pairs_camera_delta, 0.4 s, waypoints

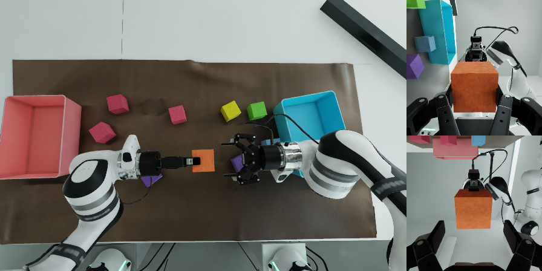R 56 73 503, -100 5 -3, 5 99 -13, 88. L -16 77 505, 100 -5 4, 3 -13 -99, 61. Camera 772, 3 -13 -99

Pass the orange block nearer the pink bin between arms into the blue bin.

R: position x=-1 y=+0 z=+1 rotation rx=-0.1 ry=+0.0 rz=+0.0 | L: position x=-2 y=+2 z=-3 rotation rx=+0.1 ry=+0.2 rz=-0.1 grip=-41
